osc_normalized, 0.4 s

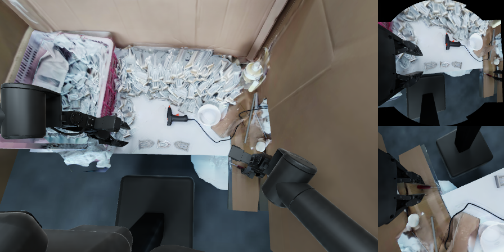R 232 -496 50, -1 0 -100, 93 -38 -1, 32. L 320 39 132, 1 -37 -93, -100 -2 -1, 56. Camera 200 -234 802, 26 1 -97, 6 -100 0

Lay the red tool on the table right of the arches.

[-0.058, 0.001, 0.001, -0.001, 0.001, -0.014, 0.31, 0.000, 0.000, 0.000, 0.000, 0.000, 0.000, -0.06]
